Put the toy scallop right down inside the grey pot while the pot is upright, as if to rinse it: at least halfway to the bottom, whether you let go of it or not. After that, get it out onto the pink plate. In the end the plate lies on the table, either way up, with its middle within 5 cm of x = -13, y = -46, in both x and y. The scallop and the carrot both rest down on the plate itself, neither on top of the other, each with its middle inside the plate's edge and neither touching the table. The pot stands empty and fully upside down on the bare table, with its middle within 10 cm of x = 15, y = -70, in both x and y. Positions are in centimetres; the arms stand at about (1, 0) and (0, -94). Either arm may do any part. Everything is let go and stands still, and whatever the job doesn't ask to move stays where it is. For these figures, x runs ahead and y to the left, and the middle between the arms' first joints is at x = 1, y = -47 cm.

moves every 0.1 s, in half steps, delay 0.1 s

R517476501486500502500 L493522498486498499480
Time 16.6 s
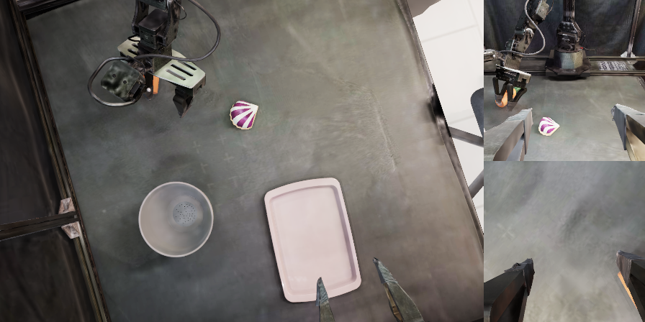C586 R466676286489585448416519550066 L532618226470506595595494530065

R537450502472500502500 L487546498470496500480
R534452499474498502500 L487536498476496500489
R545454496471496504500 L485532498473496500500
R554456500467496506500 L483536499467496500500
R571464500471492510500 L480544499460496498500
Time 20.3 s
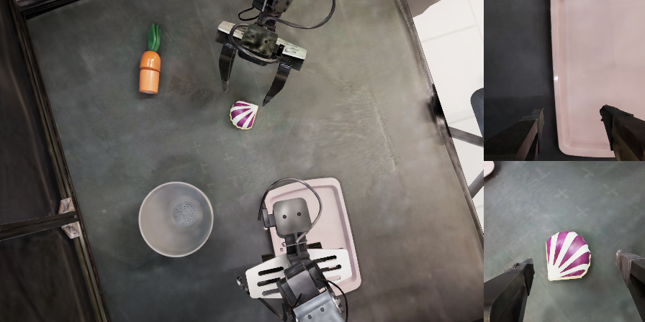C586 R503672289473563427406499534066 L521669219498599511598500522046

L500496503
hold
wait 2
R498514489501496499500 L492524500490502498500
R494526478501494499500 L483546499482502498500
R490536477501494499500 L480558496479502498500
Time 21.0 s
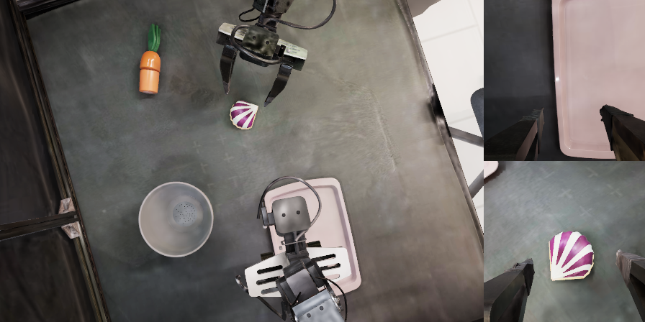C586 R503673288474563426405499532066 L520669220498600509598500521046

R490536480 L483554494482502498500
R495536486501496501500 L489548494486500497500
R495536488 L490544495490500498500
R493524493 L494530497493500498500
R493520495 L497528497
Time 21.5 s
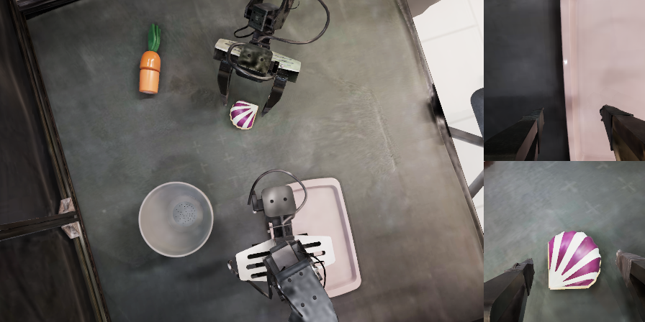C586 R502681285477563426404499529066 L517679219500600499598500520046

R494522497 L497528497
R496522498 L499528496
R494516500 L499522493
R496508498 L502524490
R496508501 L502526487
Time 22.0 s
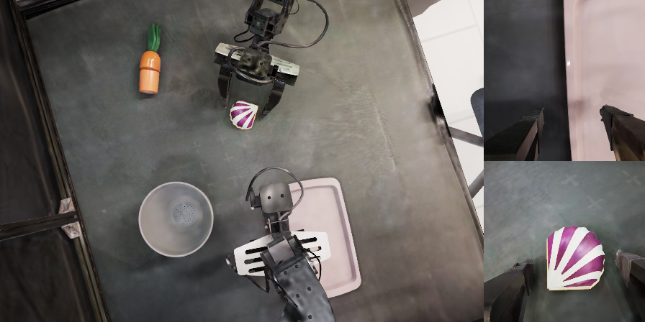C586 R502684285477563426404499529066 L516682220499600500598501520046

R494508503 L505528487
R494508503 L503528486
R494508503 L505524485
R493508504 L505520485
R497506503 L505516485
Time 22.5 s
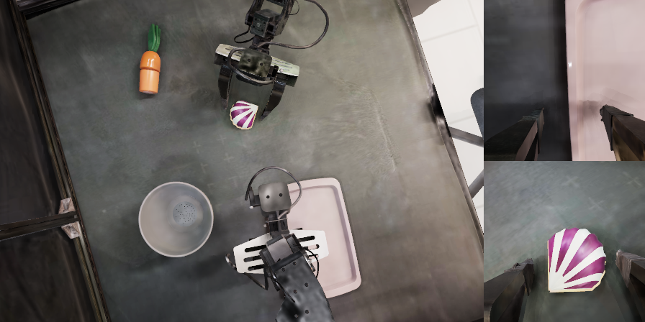C586 R502684284477562425404499529066 L516685221499600500598501520046

R496506504 L505514485
R497504503 L505512485
R496506504 L505512485
R496506504 L505510490
R496504504 L502506493
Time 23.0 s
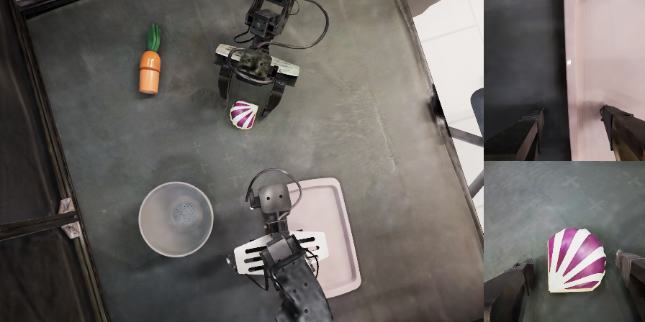C586 R502684284477562425404499529066 L516686220500600499598501520046

R496506504 L502504496
R496504504 L502504496
R496506504 L502504496
R497504503 L502504496
R496506504 L502504496
R497504503 L502504496
R496506504 L502504496
R496506504 L502504496
R496506504 L502504496
R496506504 L502504496
R496506504 L502504496
R496506504 L502504496
R496506504 L502504496
R496506504503500500492 L502504496499500499492
R496506504503500500492 L502504496499500499492
R494504505503500500484 L499504496499500501484
R491506505503502500484 L497504494499502501484
R491506505503502500484 L492504494499502501484
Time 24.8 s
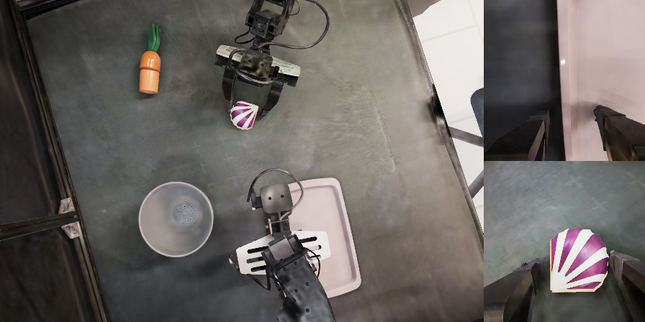C586 R503684284478562425404499528052 L518686220501600499598499520033

R491504505501502501484 L489502494499500501484
R491504505501502501484 L486504494499500501485
R493504504500502500492 L487504495499500501487
R494502503500502500492 L492504494499502501489
R496502504501500501492 L494502497499502501491
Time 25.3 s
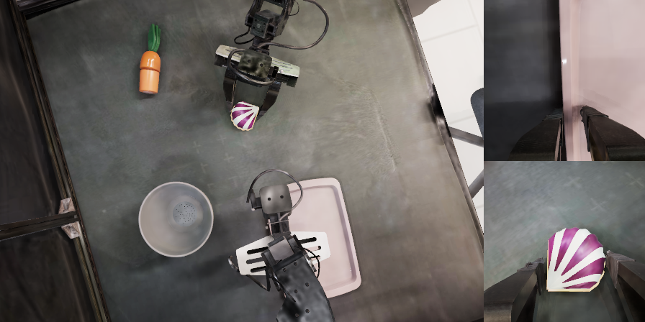C586 R503684284477562425404500528048 L517686219501600499598500521012

R497502506 L497504497499502501492
R497504506 L496502498499502501495
R497504506 L497502497499502501495
R497502503 L496502498
R497502503 L496502498
R496502504 L497502500
R497504506 L496502498
R497504506 L496502498
R497502503 L496502498
R497502503 L496502498
R497502503 L496502498
R498502504 L496502498
R498504504 L496502498
R498502504 L496502498
R498502504 L496502498
R498502504 L496502498
R497502503 L496502498
R493474504501500499490 L500496503502502490491
R487444504502500496490 L502488509504502480491
R490418498499498493490 L505482514504502475491
R500430494495498494490 L506482516505500482491
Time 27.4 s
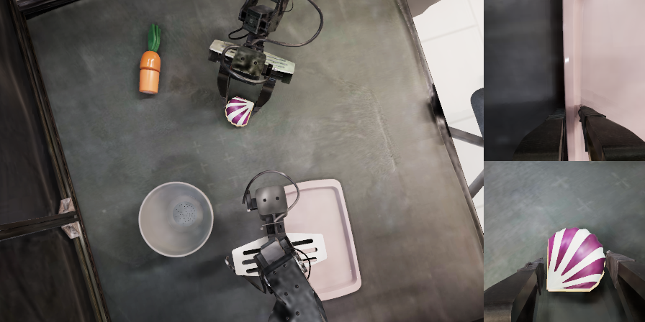C586 R500680285477565428404498529048 L518686219507600498598493520010

R483442494494496484490 L511476530508500476492
R462446491494494476490 L515468543511500468492
R461456490494496481490 L508470539510500475492
R458460490498494486490 L515472552508500479493
R459462488501488486490 L524472568510500478494
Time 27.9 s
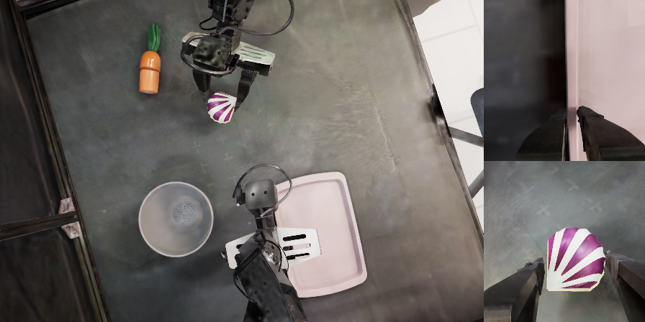C586 R492671285486568428405511529048 L520683223527596501594474521007

R438454486506490489490 L533476581509500481494
R430452485510490496490 L538478587509502486494
R442446475513486502490 L541480587509500492495
R463454474508490506490 L530482562507502496495
R457450471511490509490 L528482564507500499495
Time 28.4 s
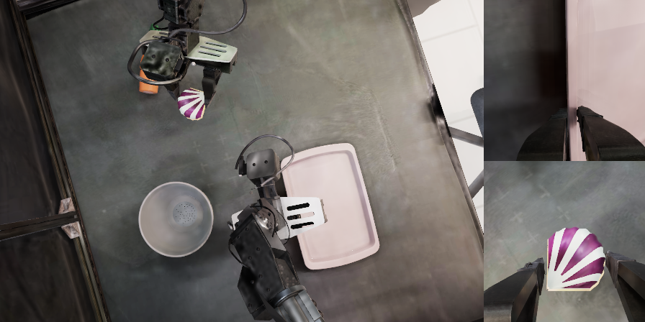C586 R478667286494577436405516527048 L526681236538593505590462523006

R452440460520484517490 L529482574506498500495
R441434451527486518490 L539484584506498500495
R452434438530488518490 L543482588506500500495
R468432429530488516490 L543482588507498502495
R485432419525490510490 L541482587508498500495
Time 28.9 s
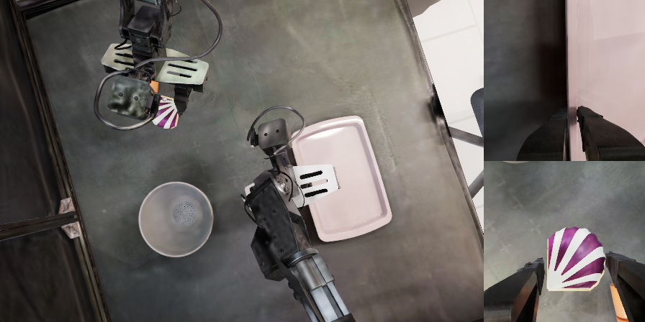C586 R468659280492589455403503522048 L532682249538593505589462527006

R500432414520490504490 L540480585508498500495
R513438407517490498490 L535482574507500502495
R520440406517490498490 L530482562506500503495
R526448406516490496490 L525490551505502509495
R530452405516490496490 L519498545502502514495
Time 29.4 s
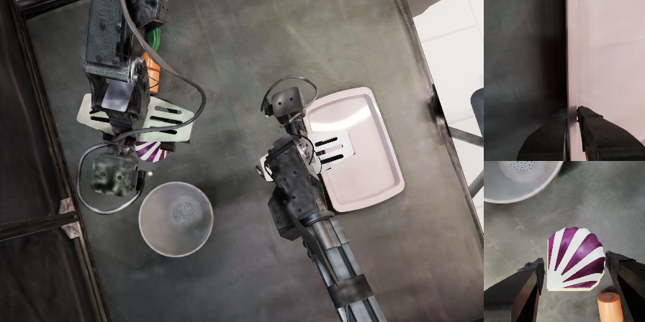C586 R466652264495597476402499518048 L538683261536593506588464531006

R534460410511490498490 L514510533500504521495
R534464415507492499490 L514516525499506525494
R528466442500492500490 L513506520502506520494
R526464452497494500490 L513500520505506512493
R526464449496494501490 L513500520507504505493
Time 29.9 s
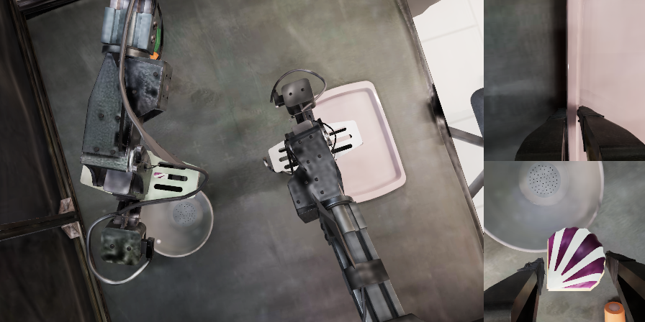C586 R469651250498599490401500514048 L538686264525597503591476532008

R529464449496494501490 L513498520507504502493
R530464453494494503490 L513498520507504502493
R527462459494496503490 L513498520507504502493
R523462468491498502490 L515498519507504502493
R521462473491496502490 L515498519507504502493
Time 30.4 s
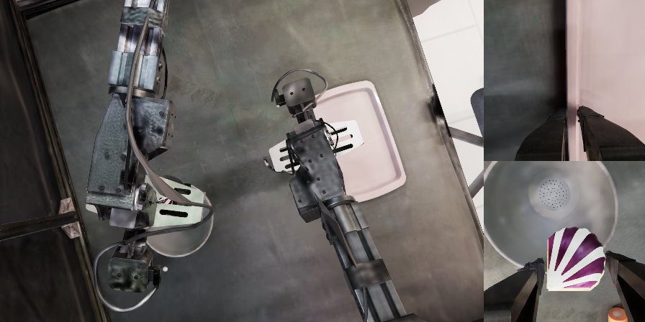C586 R471652244499600494401500513048 L538686264524597503592476532008

R521460470490496501490 L515498519507504502493
R523460468490496501490 L515498519506504503493
R526460469489496502490 L515498519506504503493
R527460470489496502490 L513498520507504502493
R524458476489496502490 L513498518507504502493
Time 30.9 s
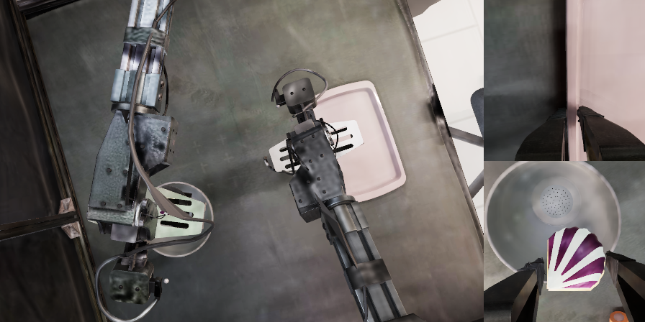C586 R471653240500600495401500513048 L538686264524597503592476532008

R521458481489496502490 L515498519507504502493
R521460484489496502490 L515498519507504502493
R518458484489498502490 L515498519506504503493
R518458484489498502490 L515498519506504503493
R519460485489496502490 L513498518507504502493
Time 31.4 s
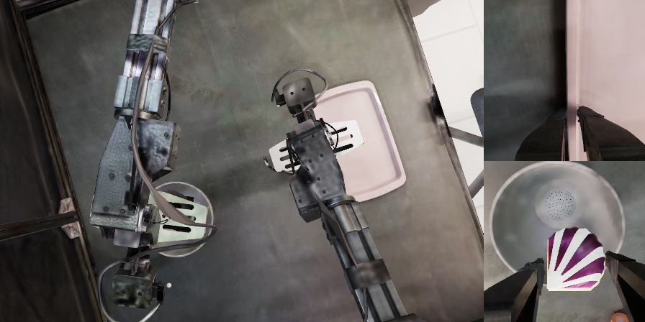C586 R472652239500600495401500512048 L538686264524597503592476532008

R517466489491496502490 L513498518507504502493
R510472493493498501490 L513498518507504502493
R502474496493500501490 L515500519507504502493
R499482499 L513498518507504502493
R499492499 L512498519507504502493
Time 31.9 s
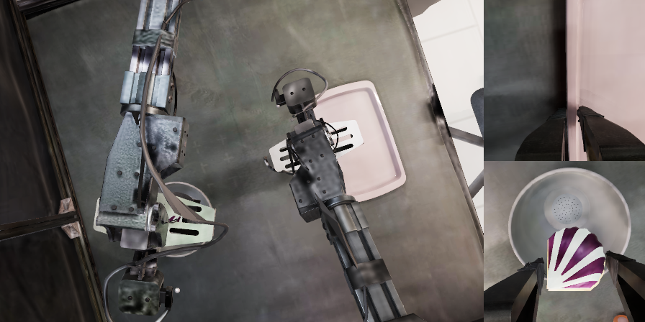C586 R474648237499600491401500511048 L538686264524597503592476532008

L513500518506504503493
L515498519507504502493
L513498518507504502493
L513498518507504502493
L515500519506504503493
L513500518506504503493
L513498518507504502493
L513498518507504502493
L513498518507504502493
L513500518506504503493
L513500518506504503493
L513498518507504502493
L513500518507504502493
L513498518507504502493
L513498518507504502493
L513500518506504503493
R499524496506500500490 L515496516504504502523
R499548487510500499490 L513494518507504502523
R501572486513500499490 L513488515506504500517
R501580489513500499490 L504486513504504502500
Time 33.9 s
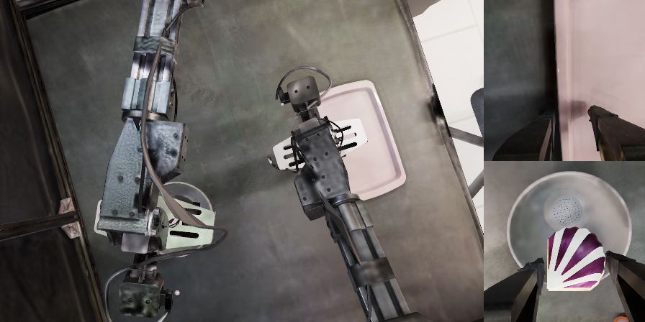C586 R474652237499600493401500511048 L540686265524597503592476532028

R500570492508500500490 L503456506503500503500
R502560493507500499490 L503428500503496503500
R503552494 L504410502504496504500
R503550497 L503400489507484507500
R503548500504498499490 L503400473505474512500
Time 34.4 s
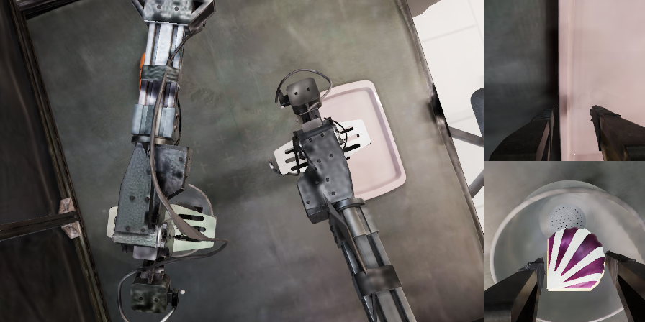C586 R474663235499600498401499511048 L540680262523597500591479537030

R501542501507498499490 L507422475505480509500
R503544503507498499490 L510432466505478509500
R501544501507498499490 L513434455505470512500
R501548499 L514430447506464513500
R503552500507500499490 L511432444508462515500
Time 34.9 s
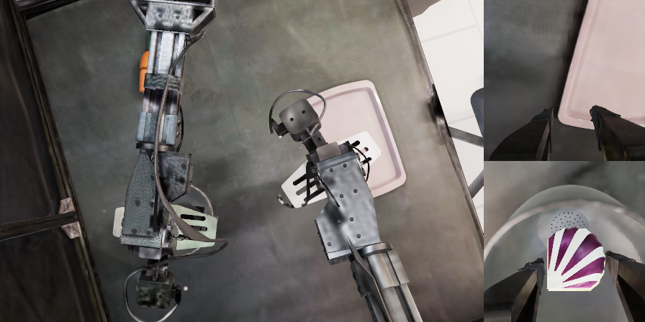C586 R474669235499600501401499511048 L539669252515599502580486559030

R503538500 L510434442511462515500
R503526500 L510436440512462513500
R503514500 L511438441515464513500
R501512499 L508440441516464512500
R501510499 L508442441519466512500
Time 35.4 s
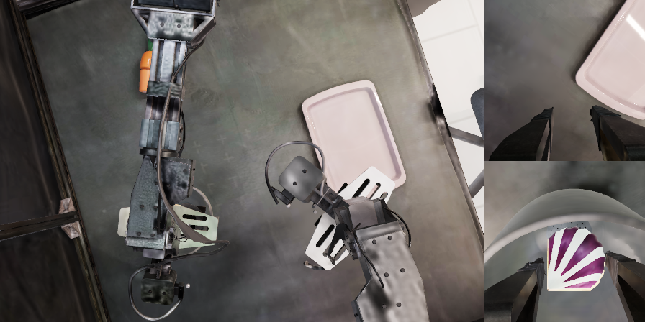C586 R474674236500600503401499511048 L540658238503600509556490582030

R501510499 L507444442522466510500
R501506499 L510446442525468510500
R501508499 L510450442527468508500
R503508500 L508452447528470507500
R501508501 L507454448529472506500
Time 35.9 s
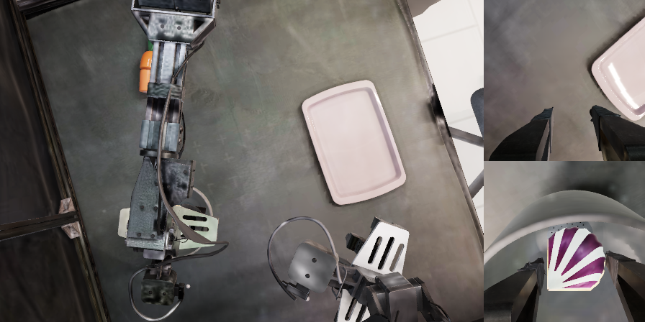C586 R474674235500600503401499511048 L541649225492597523529480594030

R501506501 L504468469521484505500
R501506501 L505472473521486502500
R501506501 L505474473521486502500
R501506501 L505476479518490502500
R501506501 L504478483517492504500
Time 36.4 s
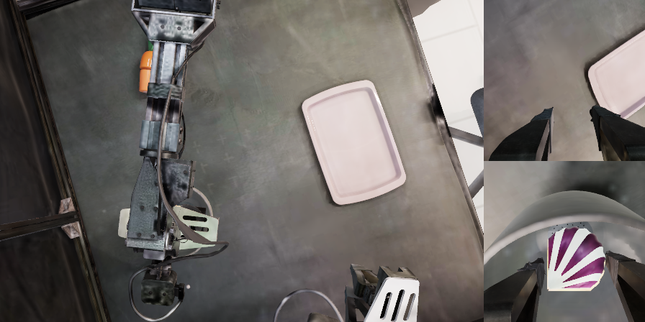C586 R474674235500600503401499511048 L542643216485592537512465593030

R501506501 L504482483515494502500
R501506501 L505482485517494501500
R501506501 L503488492510498502500
R501504501 L503488494510498502500
R501504501 L503488494510498502500
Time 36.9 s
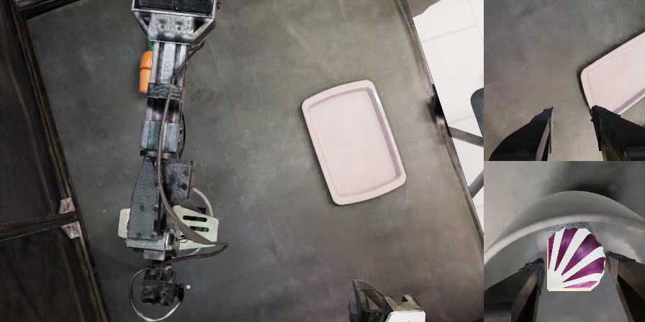C586 R474674235500600503401499511048 L542640212482588545505455589030

R501504501 L505486493511498501500
R501504501 L505486493511498501500
R503506503 L505486493511498501500
R503506503 L503490497507500502500
R501506501 L503492503
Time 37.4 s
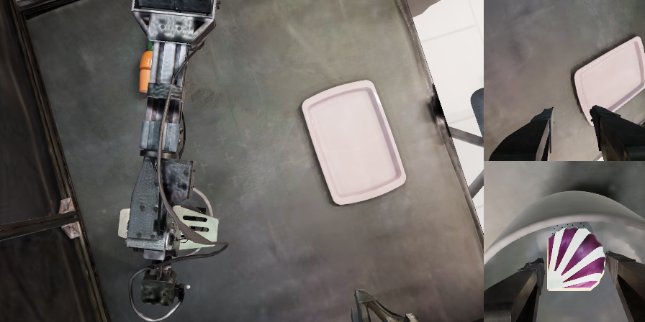C586 R474674235500600503401499511048 L542638210480584551500448586030

R501504501 L504496504
R501504501 L504496504
R501504501 L503496506
R501506501 L503496506
R501506501 L503496506
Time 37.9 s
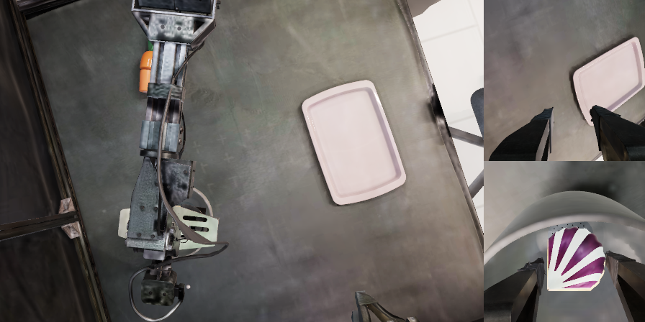C586 R474674235500600503401499511048 L542638210480583551500448585030

R503506503 L501494504
R503506503 L501496504
R501504501 L500496503
R501506501 L500496503
R501504501 L499494501
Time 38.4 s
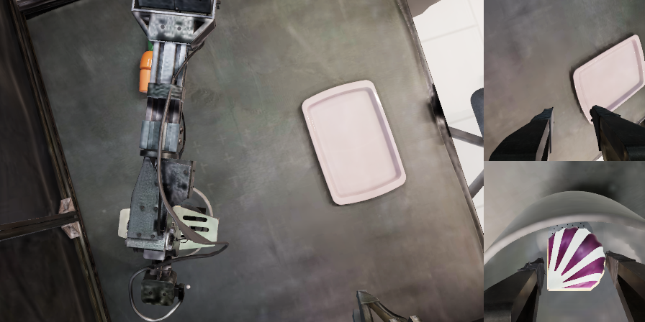C586 R474674235500600503401499511048 L543638210480583551502448585030

R503506503
R503506503
R501504501
R501504501
R501456501493500501490
R501406501486498502490
R503364506483498502490
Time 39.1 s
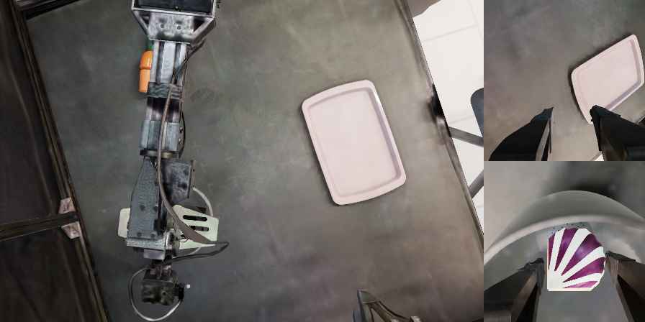C586 R474673235500600502401499511048 L543637210480583552502447585030

R503332506480500502490
R520350519482498501490
R537366526482496501490
R558410537482492501490
R572448543483490499490
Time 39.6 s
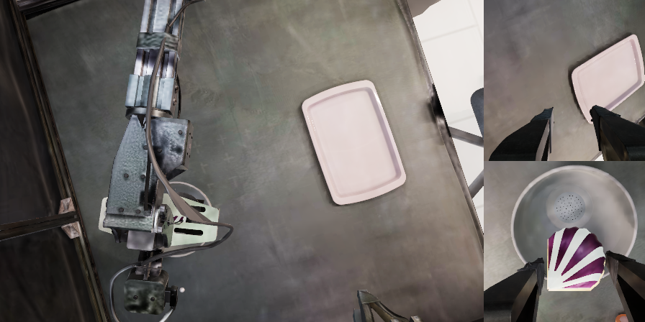C586 R477649239499600492401499510048 L543637210480583552502448585030

R579468545479490498490
R576476545476492497490
R574482546476490495490
R574486546475488490490
R573496544474486486490
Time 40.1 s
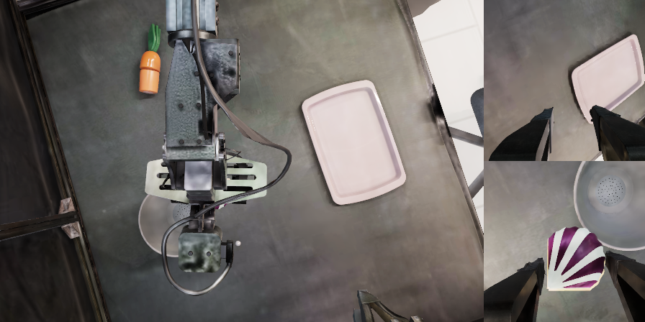C586 R493646248502598478400502502048 L543637210480583552502448585030

R572504543472486485490
R572512543473486482490
R570518542473486479490
R569520540474488480490
R567520541474490480490
